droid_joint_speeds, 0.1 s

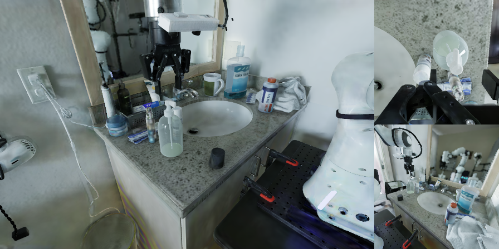R joints 47 -13 -18 -130 -5 119 36, 426 226 213, 0 0 -100, 10 99 1, 62. Camera 49 535 379, 61 -61 -50, -71 -70 -1

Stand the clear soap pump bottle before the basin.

[0.01, 0.11, -0.01, -0.11, 0.02, 0.20, 0.00, 0.30]
